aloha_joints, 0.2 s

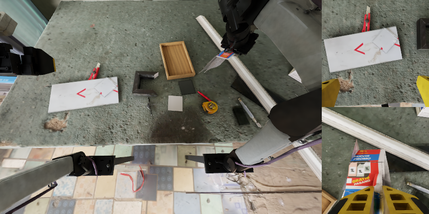R joints 13 110 113 -75 41 50, 428 -322 243, 37 -58 -72, -73 -66 16, 9. L joints 12 76 99 -82 6 10, 276 350 316, 52 0 -86, 0 -100 0, 94. Camera 44 -3 561, 39 -1 -92, -2 -100 1
[0.210, 1.326, 1.721, -1.435, 0.106, 0.181, 1.00, 0.225, 1.926, 1.964, -1.302, 0.712, 0.876, 0.09]

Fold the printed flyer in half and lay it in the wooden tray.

[0.210, 1.326, 1.721, -1.435, 0.106, 0.181, 1.00, 0.251, 2.042, 2.184, -1.274, 0.697, 0.465, 0.00]
